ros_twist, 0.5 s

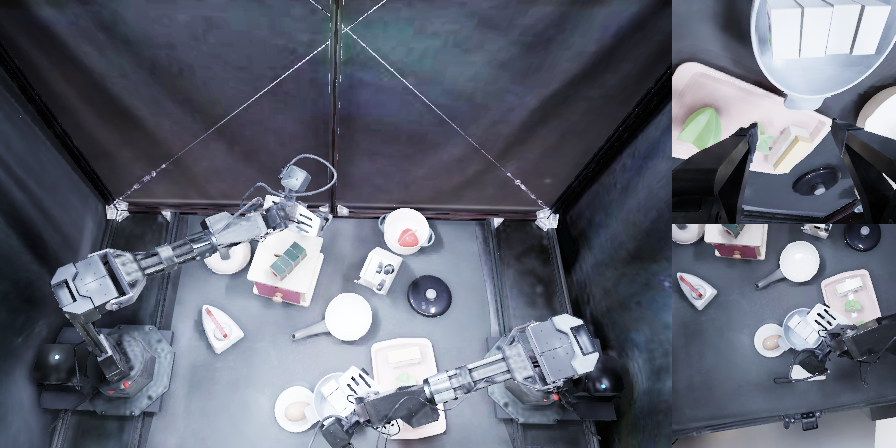R -54 -90 97, 26 -1 -97, 73 66 19, 57. L 342 39 184, 54 -53 -66, 52 82 -24, 66. Camera -220 1 1242, 45 -1 -89, 2 -100 2

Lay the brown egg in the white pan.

right_twist: {linear: {x: -0.014, y: 0.095, z: 0.003}, angular: {x: -0.03, y: 0.20, z: -0.27}}
right_gripper: {position: 0.057}
left_twist: {linear: {x: 0.000, y: 0.000, z: 0.000}, angular: {x: 0.00, y: 0.00, z: 0.00}}
left_gripper: {position: 0.067}
